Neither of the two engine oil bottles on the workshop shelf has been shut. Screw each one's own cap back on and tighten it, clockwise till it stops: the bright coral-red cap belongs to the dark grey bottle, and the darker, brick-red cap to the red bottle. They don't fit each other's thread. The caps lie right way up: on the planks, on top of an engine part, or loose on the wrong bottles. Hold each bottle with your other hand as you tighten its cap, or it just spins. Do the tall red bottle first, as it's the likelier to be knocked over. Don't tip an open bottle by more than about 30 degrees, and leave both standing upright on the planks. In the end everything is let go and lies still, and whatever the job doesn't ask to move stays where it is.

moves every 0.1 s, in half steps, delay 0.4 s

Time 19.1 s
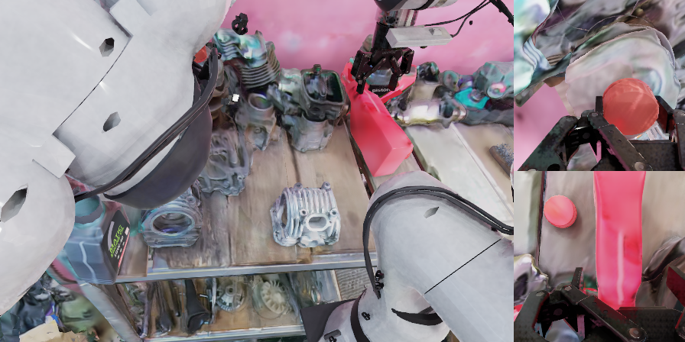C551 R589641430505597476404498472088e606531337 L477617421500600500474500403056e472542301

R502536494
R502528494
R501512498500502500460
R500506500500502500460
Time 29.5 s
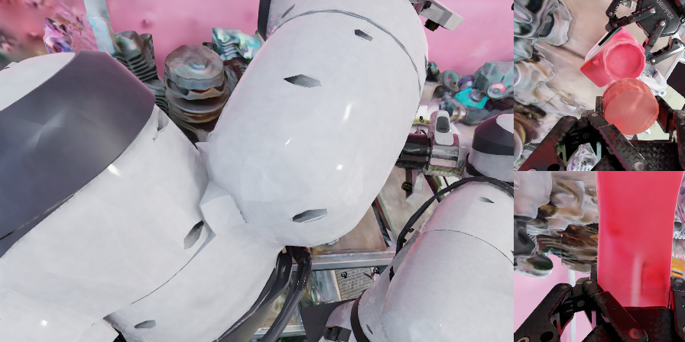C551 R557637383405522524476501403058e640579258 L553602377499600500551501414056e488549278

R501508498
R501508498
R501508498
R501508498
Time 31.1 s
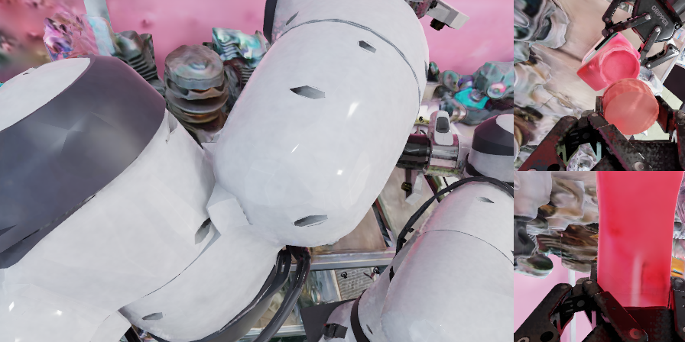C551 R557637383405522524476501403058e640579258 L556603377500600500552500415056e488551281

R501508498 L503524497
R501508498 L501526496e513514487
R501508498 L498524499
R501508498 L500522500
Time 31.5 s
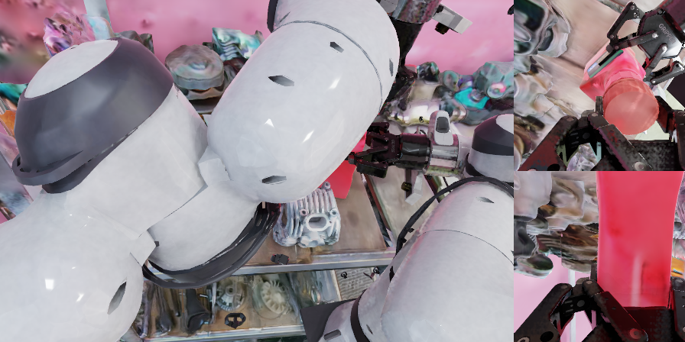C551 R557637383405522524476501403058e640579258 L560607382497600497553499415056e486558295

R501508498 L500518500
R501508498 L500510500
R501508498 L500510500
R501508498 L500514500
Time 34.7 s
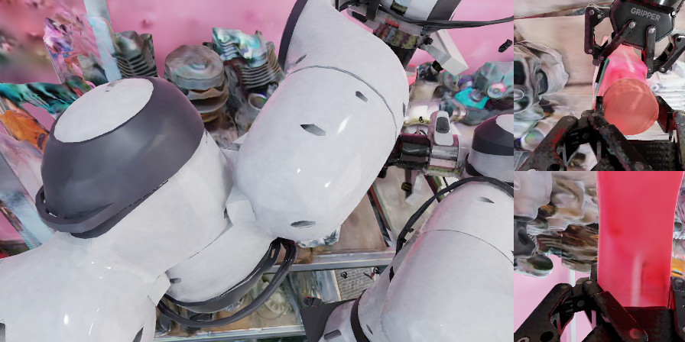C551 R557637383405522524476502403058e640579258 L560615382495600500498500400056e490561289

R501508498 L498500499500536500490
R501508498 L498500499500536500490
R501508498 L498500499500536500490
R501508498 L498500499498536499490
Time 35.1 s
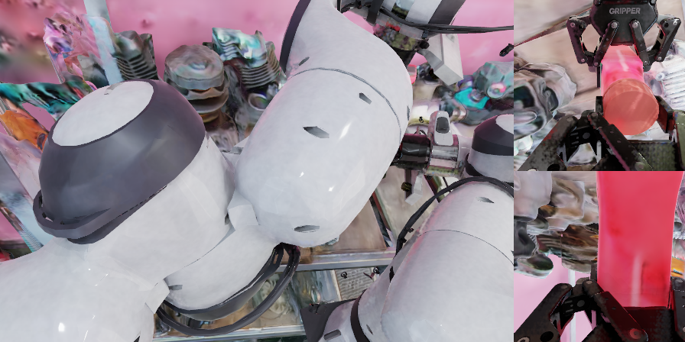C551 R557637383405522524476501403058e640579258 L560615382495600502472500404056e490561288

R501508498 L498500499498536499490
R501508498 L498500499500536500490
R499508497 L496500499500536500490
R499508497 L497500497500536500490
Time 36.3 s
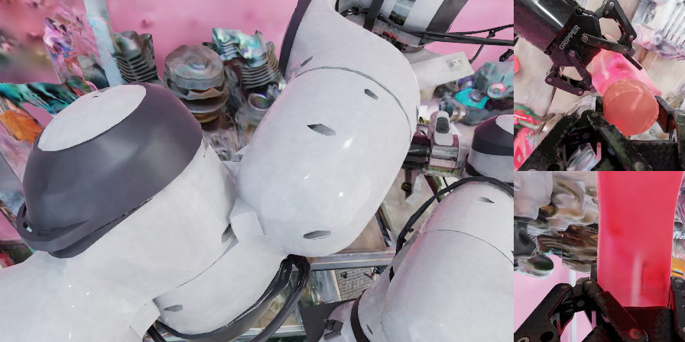C551 R557637383405522524476501403058e640579258 L561616382498600505410500456056e491558283

R501506498 L497498497
R501506498 L497498497
R501506498
R501506498
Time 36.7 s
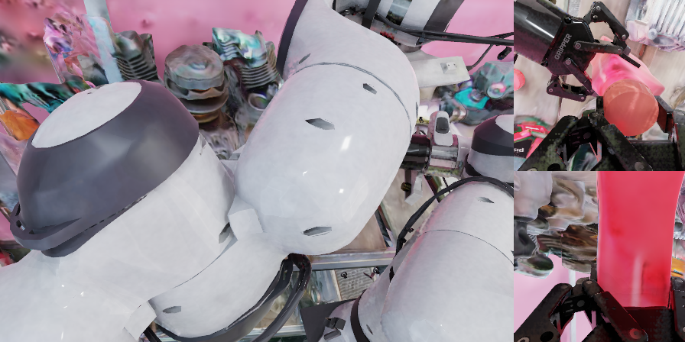C551 R557637383405522524476502403058e640579258 L561616382499600505406500467055e490557283

R501506498
R503508499
R503508499
R503508499
R503508499
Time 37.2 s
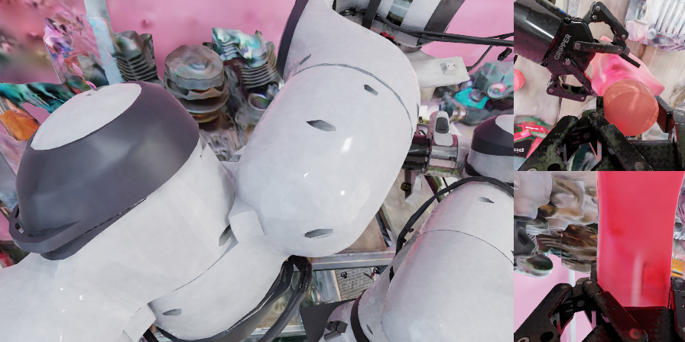C551 R557637383405522524476502403058e640579258 L560616382498600505405500468055e491557282

R503508499
R504508499 L500498500500500500533
R504508501 L502498501500500500533
R504508501 L502496501500500500533
R504506499 L504494506503498499525
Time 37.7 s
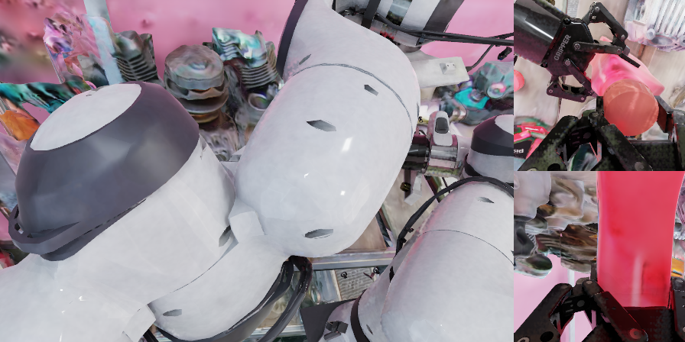C551 R556637383405522524476502403058e640579258 L560616382498600505405500468055e491557282

R504506499 L504486506503498499516
R504506499 L503478503501498498506
R504506499 L502462501501496498500
R504506499 L499456504502494501500
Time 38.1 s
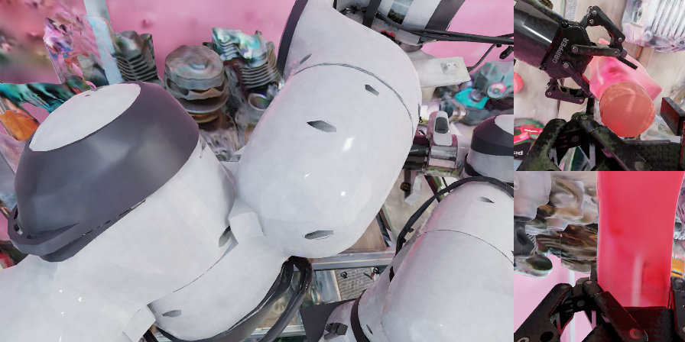C551 R556637383405522524476502403058e641579258 L560615381498600504405499468076e490557282

R500504500 L477466492506486502500
R498502499 L456480481509478505500
R508494501 L439494468509478503500
R518488502 L440498467508482503500
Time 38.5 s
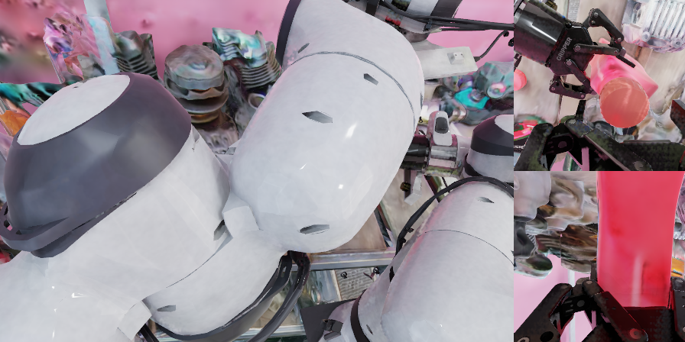C551 R556637383405522524476502403058e641579258 L560609381498600504406500467088e490555281

R527484503 L439504475506484502500
R540480501 L441504480506484502500
R544478500 L441504475507484504500
R551476501 L438506472507484504500
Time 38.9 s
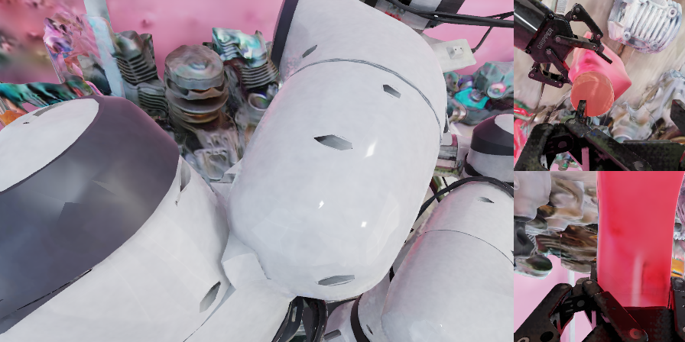C551 R557637383405523523476502403058e640579258 L550605375494599508411498454088e490551270

R532478500 L463504485506490502500
R535480497 L462506487506490502500
R548480495 L449506482505486504500
R570478492 L433508473507482504500
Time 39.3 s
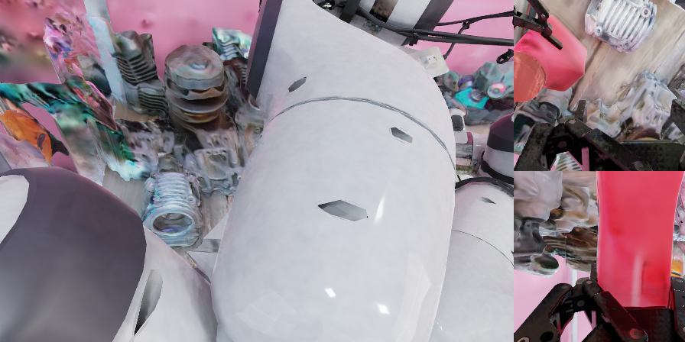C551 R565636384406524524476502403058e639578256 L537605369490599509417497444088e489548257

R544480494 L462504483506490502500
R535482491 L465506486505490504500
R542484489 L450506487504486506500
R567482483 L433508475506484506500
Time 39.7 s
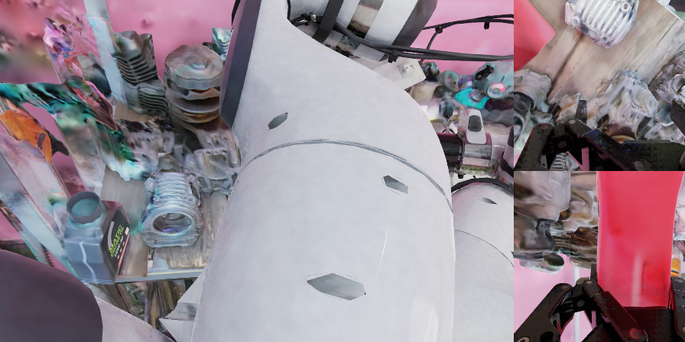C551 R575636383406524524476502403058e639577255 L527606364487599510423496437088e488547248

R545480486 L463504479508490503500
R534482486 L463504483508488503500
R539484484 L448506484505484504500
R562484475 L432508477504482506500
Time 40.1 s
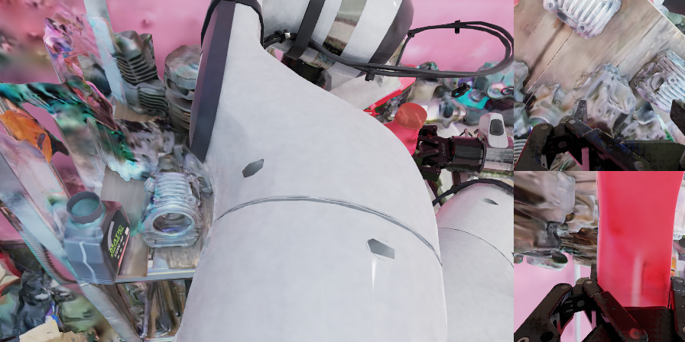C551 R583636382406524523476502403058e638577253 L518607360483598511428495431088e487548241

R541482478 L462504483505490504500
R531484477 L463504483506490506500
R536486474 L449504482506484506500
R557488463 L433508475506482506500
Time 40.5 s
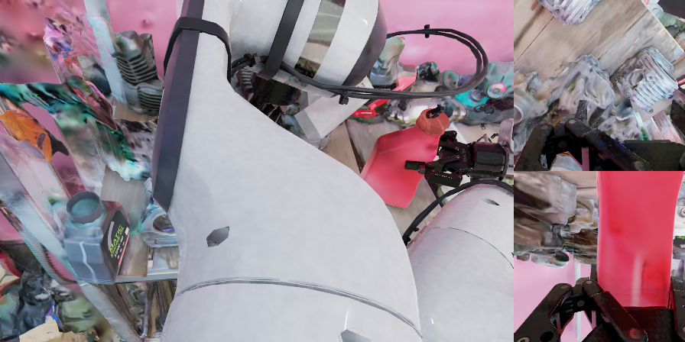C551 R595636378406524523476502403058e636576251 L506608354479597511437496423088e485550232

R539486473 L462504483505490504500
R520488479 L461502484505490504500
R517492481 L448502484506484506500
R532494469 L433506475506482506500
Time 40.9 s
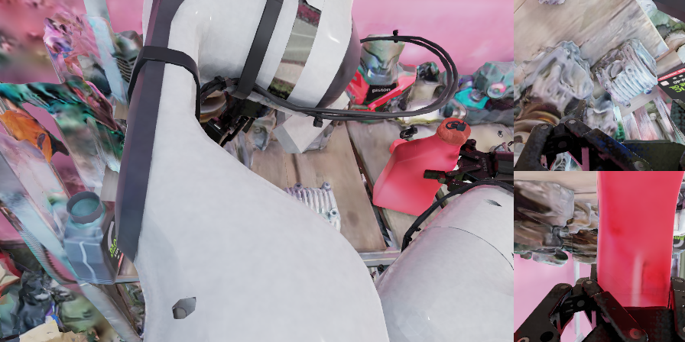C551 R602636373406524523476501403058e635576249 L497609350475596511444495417088e484553226

R526488475 L464504481507490504500
R509490486 L462504483504490506500
R503494492 L447504482504484506500
R506500489 L432506477506482506500
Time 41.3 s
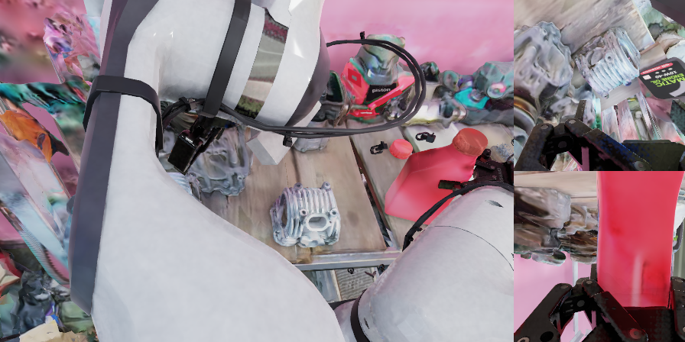C551 R610637367406524523476501403058e634575247 L485610343471595510454496411088e482556219

R508500490 L461502484507490504500
R503502492 L463502483504490506500
R502506494 L449504482504484506500
R502510494 L430506476506482506500
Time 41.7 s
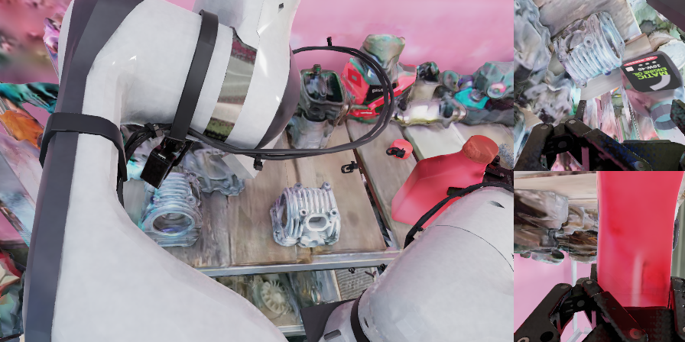C551 R612637364406524523476502403058e633575246 L476611339467594509462496408088e480560215

R502510494 L459504484506492506500
R502510494 L464502481506492506500
R502510494 L449500482506484506500e483500481
R502510494 L430504476506482506500e478500478
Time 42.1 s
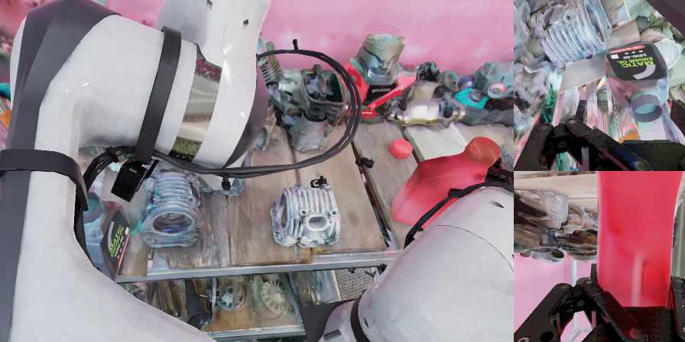C551 R613637364406523524476502403058e633576246 L464612333463593507473497404088e478564210

R502510494 L460502486505490504500
R502510494500498500530 L490500499
R502510494500498500530 L501496509
R504510495500500500530 L499496510e498482506
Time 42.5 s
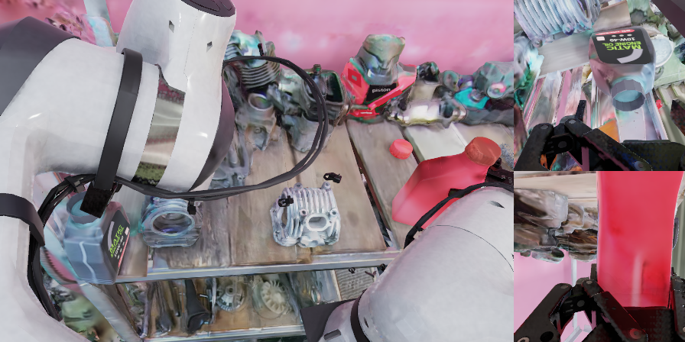C551 R613637364405522524476502403058e633576246 L453613327459591506482499402088e475568205

R505494498501502503522 L499498508e493478502
R514486496502500501512 L502498507
R521490495 L500498506
R539488492 L499498504
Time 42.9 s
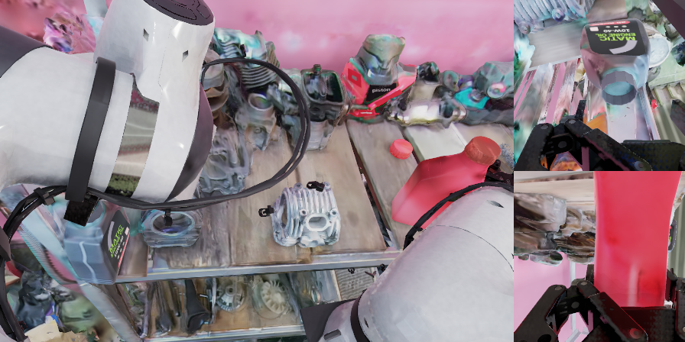C551 R613639363405523523477502403066e633576246 L450614325459591506485500401088e473567203

R543486492 L499500504
R532486494
R521490495
R518492496e502510501 Le494484500
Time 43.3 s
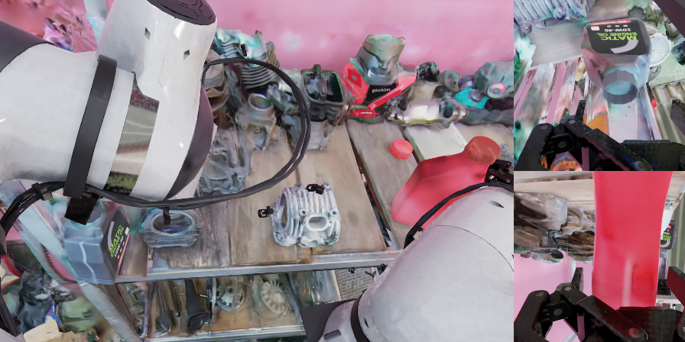C551 R617638362406523523476502403088e633576246 L450614326458591506485500401088e472565203

R525490496 Le494484500
R520492496
R513494498
R513494498
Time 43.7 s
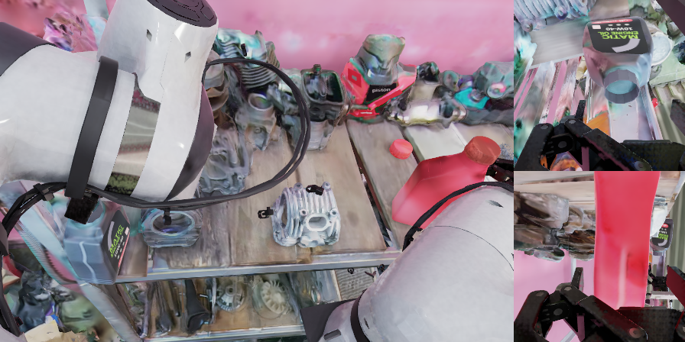C551 R623637360405523523477502403088e634576247 L450613326458590507485500401088e472565203

R514494496
R514494496
R509494499
R504494501
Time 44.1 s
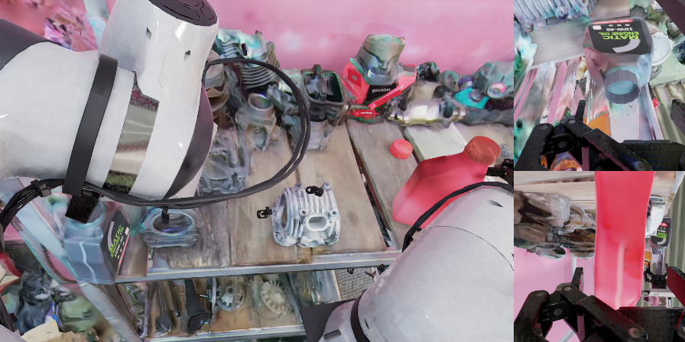C551 R626636360405523523477502403088e634577247 L450613327458591507485500401088e471563203

R502494501
R502494501
R502496501
R499496502
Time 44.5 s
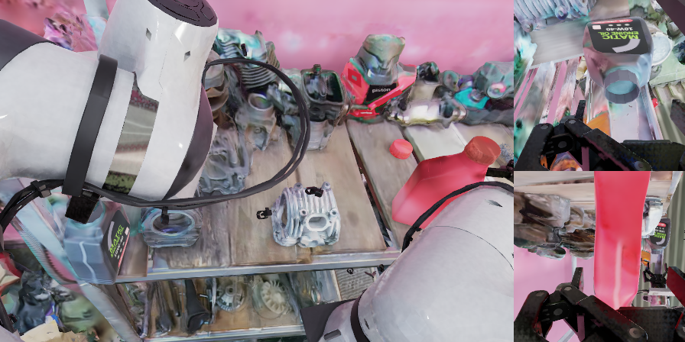C551 R629635359405523523477502403088e635577248 L450614326458591507485500401088e471563203

R499496502
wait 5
R499502502501494496500 L493514502
R499504504502488494500 L485528501499502502500
R501512511504480489500 L479544505500504500500
R502518513507476486500 L479550505501506498500
R503524516508472482500 L481546506
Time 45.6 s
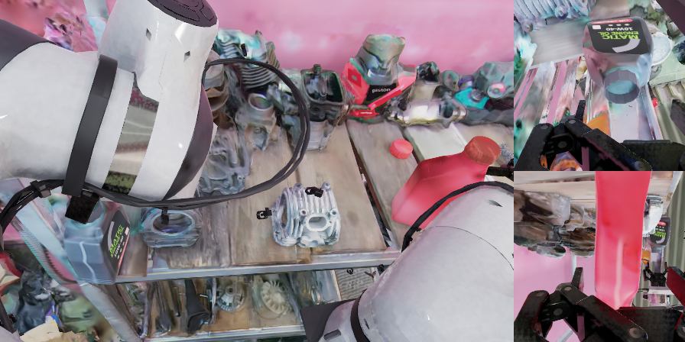C551 R629635359405523523477502403088e635577249 L450614326458591506485500401088e471563203

R502528518509470480500 L485540506
R503532522509470480500 L492528506
R504532525508472477500 L492522504
R505534527508474475500 L497512503
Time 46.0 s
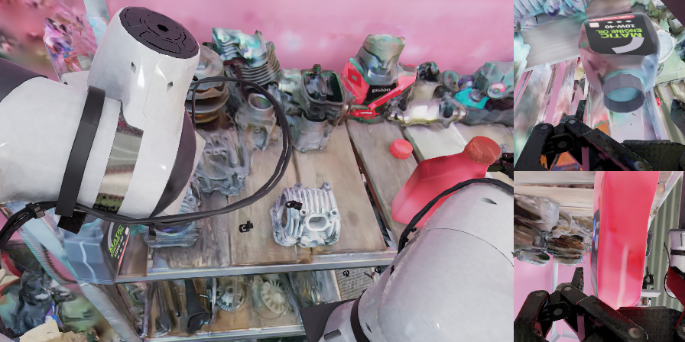C551 R629637361405530509493508401088e639577256 L445622327458590507483500401088e470564202

R505532527510474476500 L501506504
R504532531511476474500 L503504503500500500460
R503532535512478472500 L503504503500500500460
R500528538512480470500 L503502503500500500460
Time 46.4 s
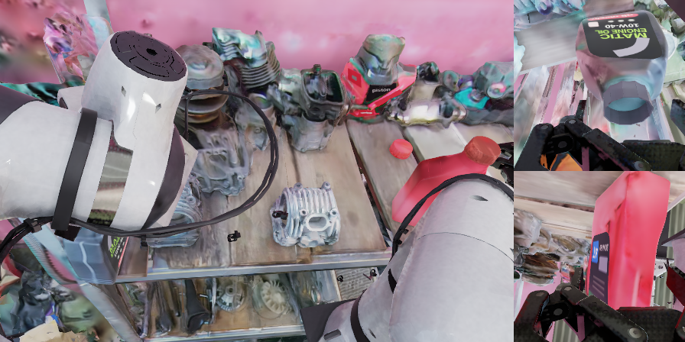C551 R629644366411545492516514402088e644577268 L443627327458590507483500402088e470564202

R497528539512480470500 L503502503501500498460
R496526543512482470500 L501502503500500500460e506508502
R495526545512482470500 L499502502500500500460e506510502
R492524548515484469500 L500500500500500500460
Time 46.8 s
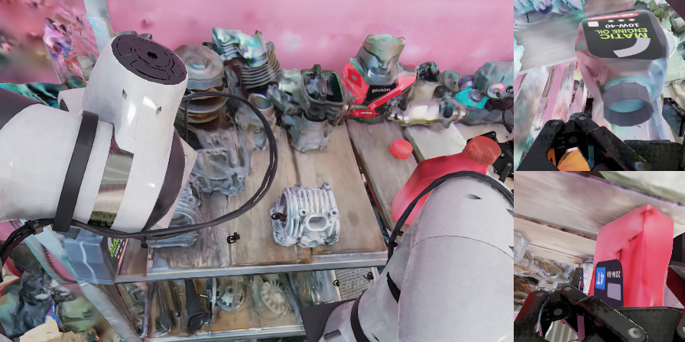C551 R629650374424562481536516408088e646574277 L443627327457590508483500402069e470564202

R489522549516486467500 L500500500500500500460
R486520552516490467500 L500500500500500500460
R484518554514490467500
R482518557514490467500 L500496500
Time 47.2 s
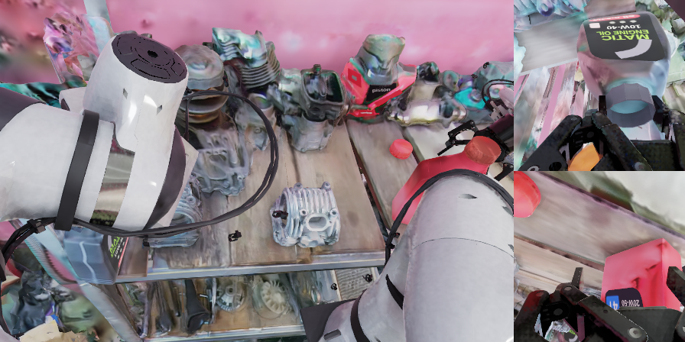C551 R628655382439576479549516414088e647571283 L443627327458590507483500402050e471565202

R479516561516492465500 L502492501
R478512558516496467500 L504484499
R479510548512496472500 L506478500
R485510537509496480500 L504478501
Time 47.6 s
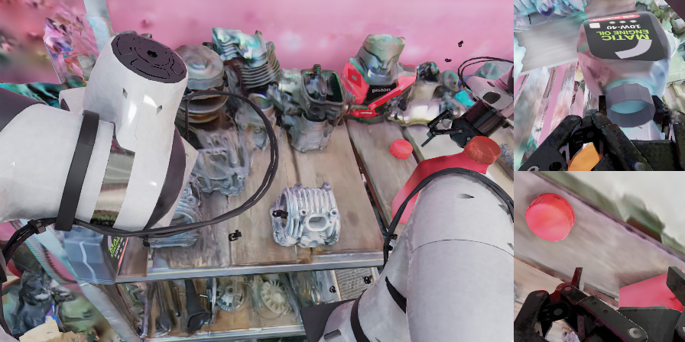C551 R625659395463592484561511422088e646566290 L443627327458590507483500402050e471565202

R491506533508498484500e496492524 L502484501
R492504525506500487500 L500486500
R491500520506500489500 L500486500
R492500516503500491500 L500488500
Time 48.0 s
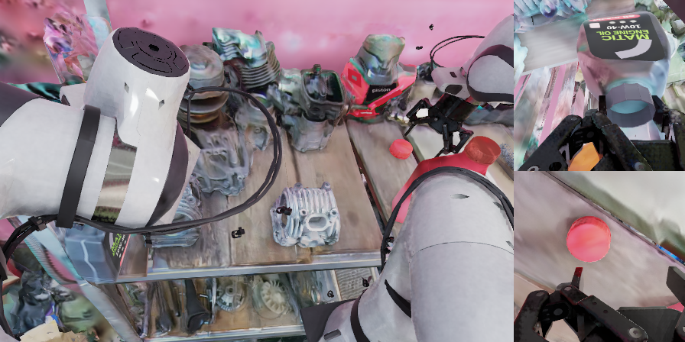C551 R620661407484598492566505425088e644562297 L444626327458591507483500402050e471565202

R495500513503498491500 L500490500
R496502511503498492500 L500490500
R496502511504500493500 L500488500
R496502511504500493500 L500488500
